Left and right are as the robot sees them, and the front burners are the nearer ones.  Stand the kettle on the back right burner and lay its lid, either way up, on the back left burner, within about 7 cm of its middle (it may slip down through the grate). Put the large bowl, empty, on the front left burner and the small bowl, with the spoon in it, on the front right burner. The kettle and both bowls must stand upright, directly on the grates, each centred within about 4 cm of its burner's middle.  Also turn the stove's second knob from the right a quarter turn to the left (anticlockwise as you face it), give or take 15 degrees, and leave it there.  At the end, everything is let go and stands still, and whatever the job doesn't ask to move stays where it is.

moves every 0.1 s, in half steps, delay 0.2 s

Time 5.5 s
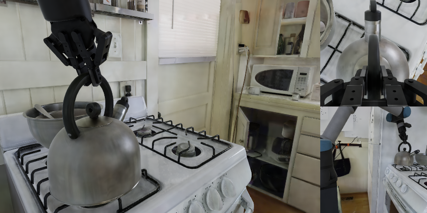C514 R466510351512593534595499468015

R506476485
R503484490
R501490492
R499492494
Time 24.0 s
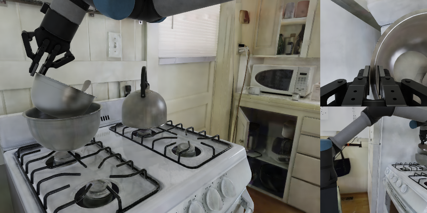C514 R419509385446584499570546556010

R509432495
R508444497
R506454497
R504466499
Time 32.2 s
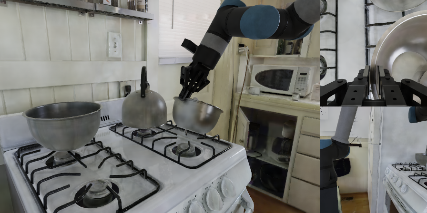C514 R518532409454589499569536562010

R474524473521500477490
R476524475521500477490
R476524475521500479490
R476526475521500479490
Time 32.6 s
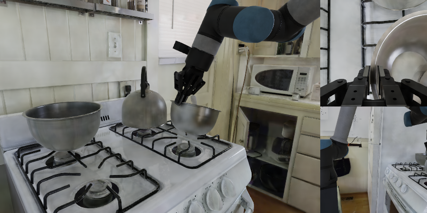C514 R515535405463593507572524565010

R479528477519500479490
R479530479519500479490
R481530478517500479490
R481530480518500481490
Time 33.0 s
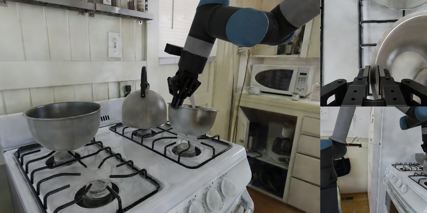C514 R512537403471594515574512567010

R486526484514500484490
R488526485512500486490
R488524487510500487490
R490524487510500487490
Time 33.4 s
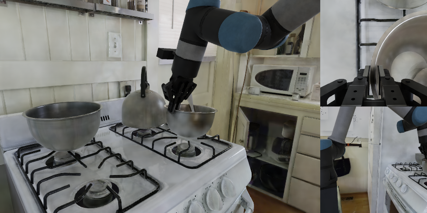C514 R510539401478595522574502567010

R493520491507500491490
R495516493505500493490
R497512496501500496523
R500510498502500498523
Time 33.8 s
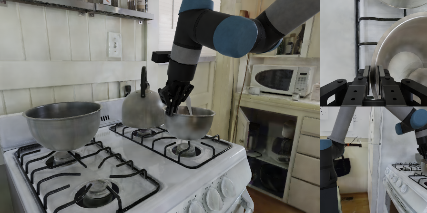C514 R508541399483595527574495567010

R502510498500500498523
R502508498500500498523
R502508498500500498513
R502506498
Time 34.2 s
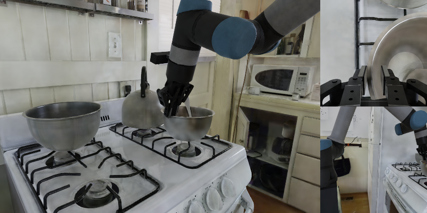C514 R508541399483595528574493567019

R500504500
R500502500
hold
hold
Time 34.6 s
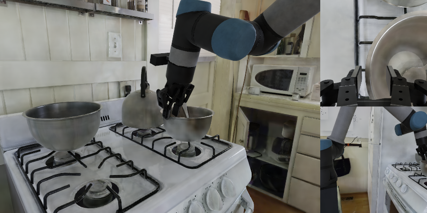C514 R508542399484595528574493567032

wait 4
R500490498
R501482494
R501474494
R501468494
R499464494
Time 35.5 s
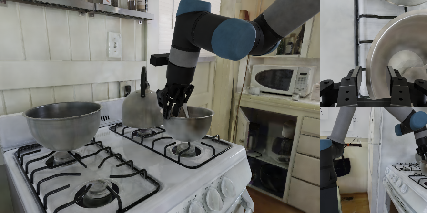C514 R508543398485595527574493567032

R499460496
R498468498
R498476500
R498482500
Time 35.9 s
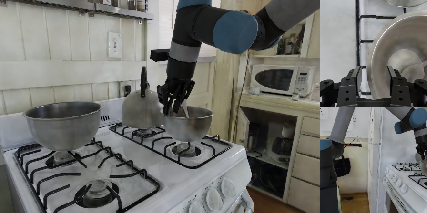C514 R509540398485595527574493567032

R498488500
R498490502
R498492502
R498494502
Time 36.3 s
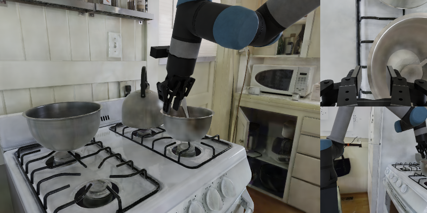C514 R508537397485595527574493567032

R500498500
hold
hold
hold
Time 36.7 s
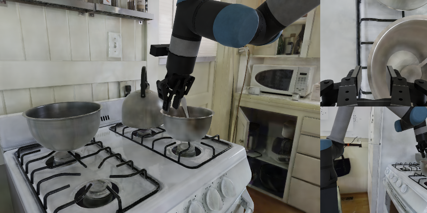C514 R508536398484595528574493567032

hold
R492502503498500500500
R472498514496502503500
R437492527491504507500
R399486542487508510500
R362480553482510513500
R330478559478512515500
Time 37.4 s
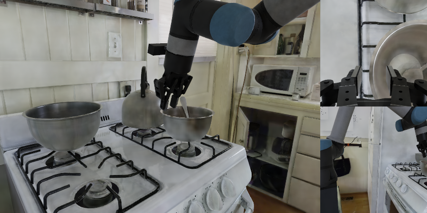C514 R506536398484595527574494567032

R310478558476514517500
R301480553474516518500
R302484543472516516500
R314488529472516514500
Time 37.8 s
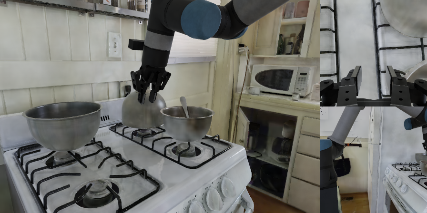C514 R486532406478596520578504563032

R335492518473514512500
R364498508477512509500
R399500501483508506500
R435504499488506504500
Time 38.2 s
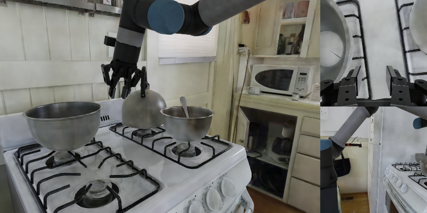C514 R464530410473596511581516556032

R462506499492504503500
R480506499
R490508499
R496508501
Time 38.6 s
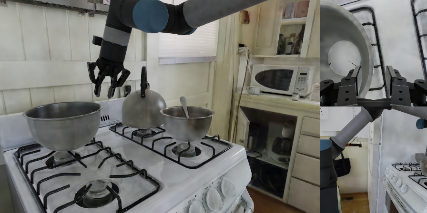C514 R455529411471596507582521553032

R498508500
R498506500
R500504500
hold
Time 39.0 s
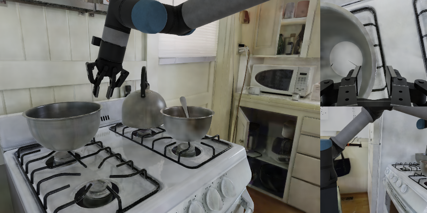C514 R454530410471595506582522552032

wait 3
R498508500
R494518501
R492526501
R488534502
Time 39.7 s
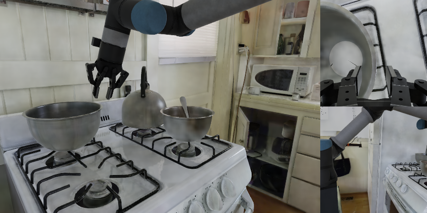C514 R453530410471595506582522552032

R488536502
R488538502
R488538502
R488536502
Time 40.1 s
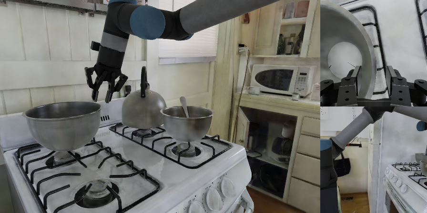C514 R452534411471595506582522552032

R490530501
R490528501
R492526501
R492524501
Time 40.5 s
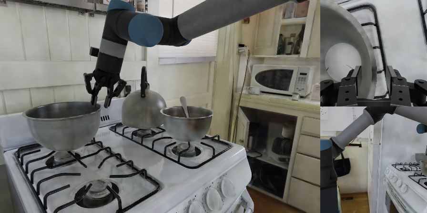C514 R451538411471596506582522552032

R492518501
R494512501
R496508501
R498504500
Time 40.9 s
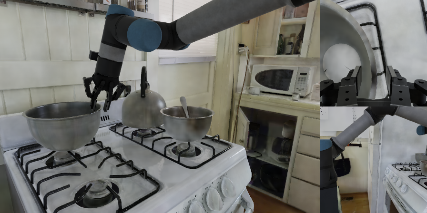C514 R450541411471596506582522552032

hold
hold
R500500500500500500468
R500500500500500500468
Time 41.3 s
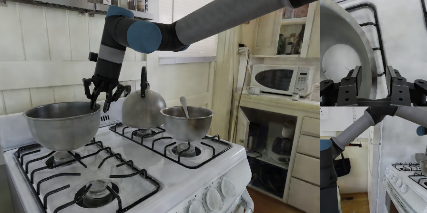C514 R450541411471596506582522552032

R500500498500500500468
hold
R500500500500500500483
R500500500500500500491
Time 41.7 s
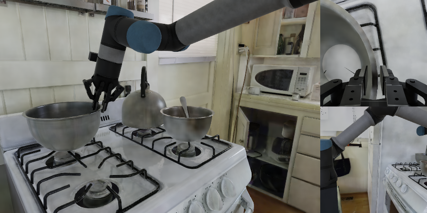C514 R450541411471595506582522552017

R500500500500500500492
R500500500500500500492
hold
hold
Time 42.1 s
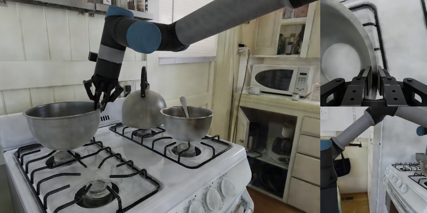C514 R450541411471595506582522552008

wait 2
R500492500
R500482500
R500474500
R500464500
R500458500
R498452502
R498458502
R498466502
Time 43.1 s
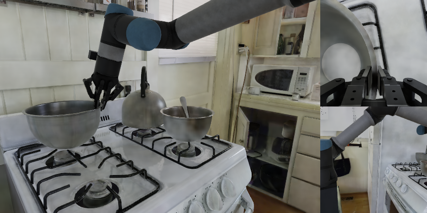C514 R450540411471596505582522552008

R498472502
R498478502
R498480502
R498482502
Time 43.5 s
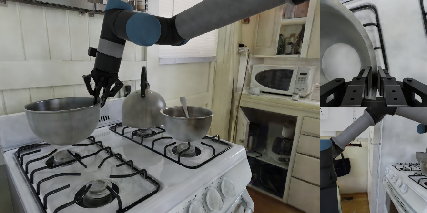C514 R450537411472596505582522552008

R498484502
R498488502
R500492500
hold
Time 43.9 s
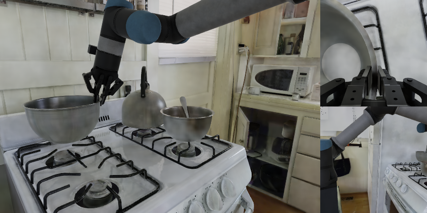C514 R450536411471596506582522552008

hold
hold
R500506500
R500506500
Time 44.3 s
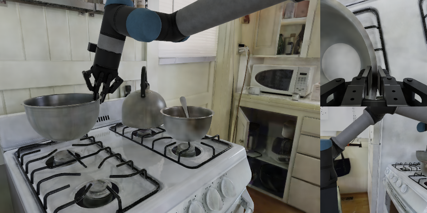C514 R450534411471595506582522552008

R500506500
R500506500
R500506500
R500506500
R500506500
R503504496
R512502482
R525500462
R544494438
R563490411
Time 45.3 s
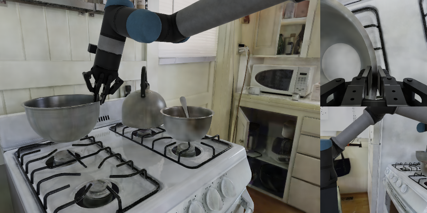C514 R450535410471596506582522552008

R580490386502500502492
R597492368
R611496352504500501492
R620502345
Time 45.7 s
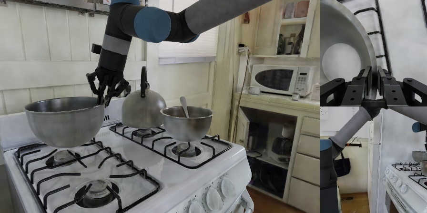C514 R457535401471596506582522552008

R624506344
R618510355
R604510373
R580508404
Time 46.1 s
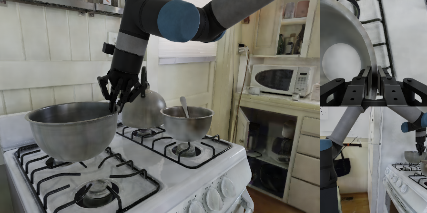C514 R471536383471595507582521553008

R554504436
R531500463
R515496480
R507494491
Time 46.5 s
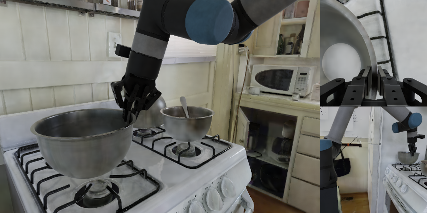C514 R481538371471595507582521553008

R503494496
R502494498
R500494498
R500496498
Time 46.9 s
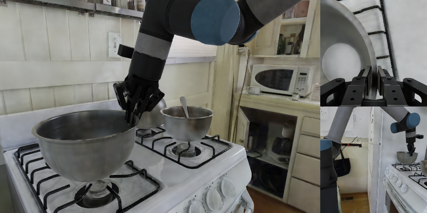C514 R482538369471595507582521553008

hold
hold
hold
hold
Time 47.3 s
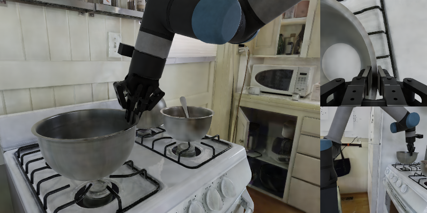C514 R482537369471595507582521553008

R500508502
R500516502
R500522502
R500526502
R500526500
R500524500
R502520500
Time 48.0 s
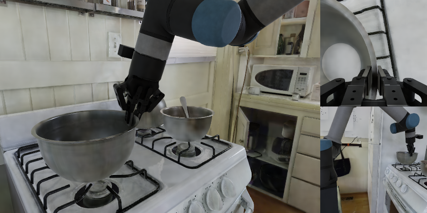C514 R482539369470595508582521553008

R502516500
R502512500
R500510500
R500508500500500500528
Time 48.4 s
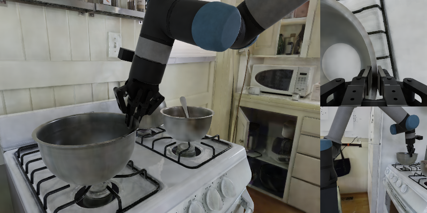C514 R482540369470595508582521553008

R500508500500500500528
R500506500502500500528
R500504500500500500528
R500502500500500500517
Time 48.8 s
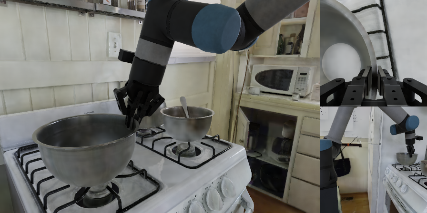C514 R482541369470595508582521553013

hold
hold
hold
hold
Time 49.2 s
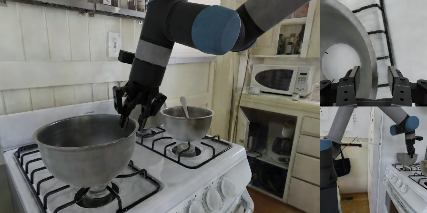C514 R482542369470595508582521553036

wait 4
R504488499
R508478499
R510466499
R512458498
R510454499
R508450501
R506448501
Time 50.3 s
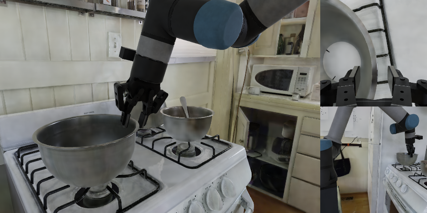C514 R484539368471595507582521553036

R504446501
R504456501
R503466504
R501476504
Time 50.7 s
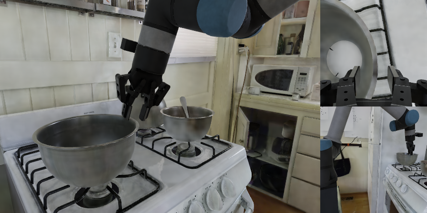C514 R484535368471595507582521553036

R499484504
R499488504
R499490504
R498490502
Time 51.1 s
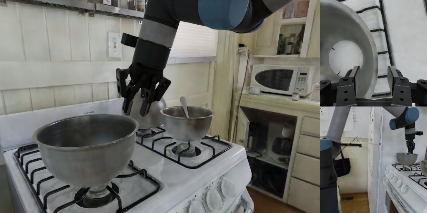C514 R485532368471595507582521553036

R498494502
R498496502
hold
hold
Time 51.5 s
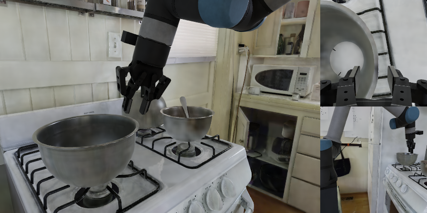C514 R485531368470595508582521553036

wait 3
R501502504500498500500
R498498518500494502500
R493494541503486504500
R489488568503478508500
R487482599506468511500
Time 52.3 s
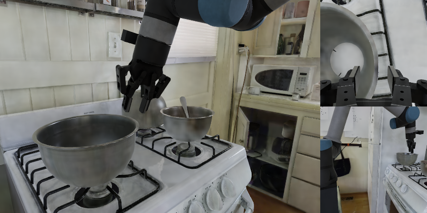C514 R485530369470595508582522553036

R487476627508460515500
R491468655511452519500
R497464676515446522500
R506458695520442526500
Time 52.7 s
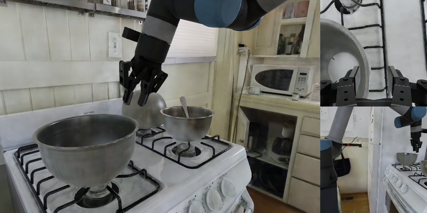C514 R483527380465593506574524564036

R516454708524440527500
R529452716530440530500
R541450718534442530500
R553450715536444529500
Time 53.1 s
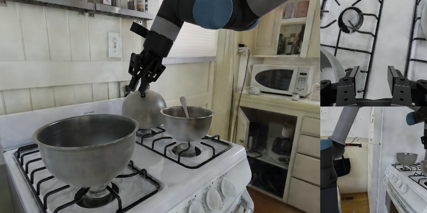C514 R483522402454589503554525580036

R562452706538448529500
R566454693538452527500
R568460673538458525500
R564464649535464522500
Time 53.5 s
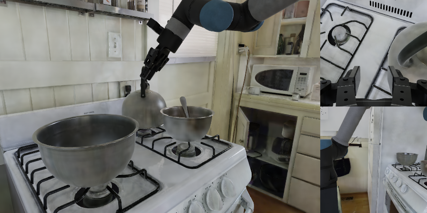C514 R488516425444583504533518593036

R556472620528472516500
R544482587522480513500
R530490557513488508500
R516498532509492505500
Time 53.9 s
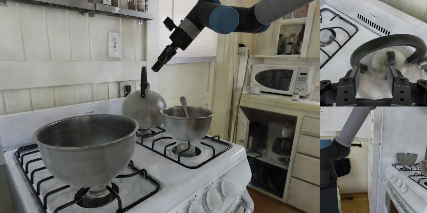C514 R496510447434575506514505599036

R508502517
R503504508
R503506504
R500506502
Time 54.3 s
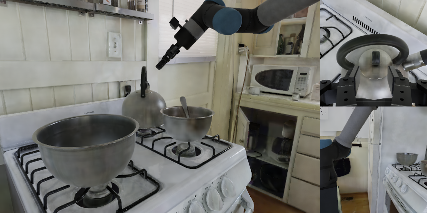C514 R499509452432573507510500600036

R500506500
R500504500
hold
hold
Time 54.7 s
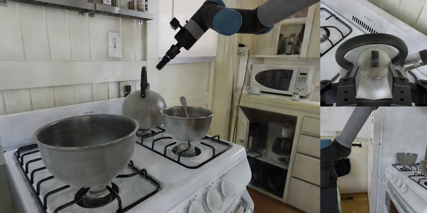C514 R499509453432573507509500600036

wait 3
R492508501
R486516502500498500500
R480522505500496500500
R474528505500494500500
R473530506500492500500
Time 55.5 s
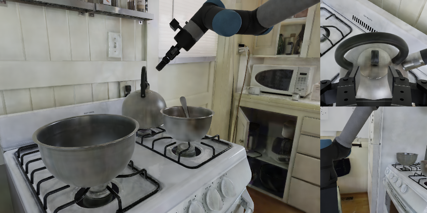C514 R499510453432573506509500600036

R470530504500492500500
R470532504500492500500
R470532504500492500500
R468532504500492500500
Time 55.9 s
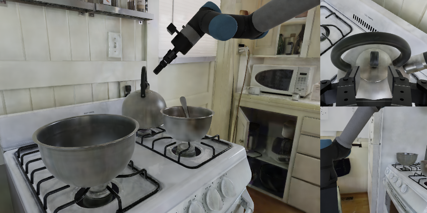C514 R496514454432573504507500600036

R468532504500492500500
R468532504500492500500
R468532504500492500500
R468532502500494500500
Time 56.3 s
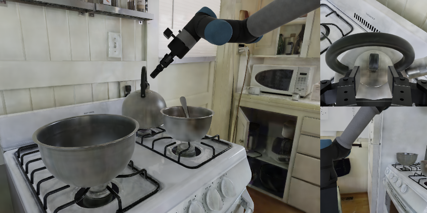C514 R493518454432573502504500600036

R468532502
R468532500
R468530500
R467530498
